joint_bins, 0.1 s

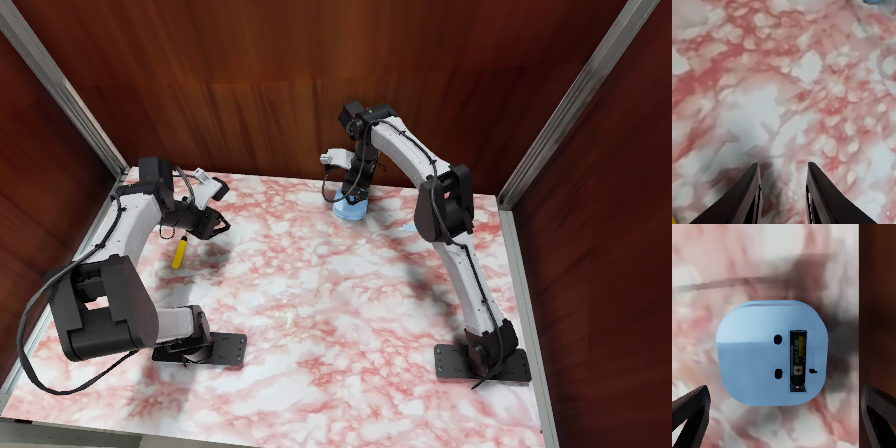R joints 32 144 140 -79 -7 -47, 424 -22 84, 4 16 -99, 98 -18 1, 97. L joints 15 71 47 -48 29 39, 263 295 126, 39 -39 -83, -52 -84 15, 30. Camera -190 -4 849, 54 3 -84, 5 -100 0

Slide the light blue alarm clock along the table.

128 128 128 128 128 128 255 122 131 129 132 136 133 77
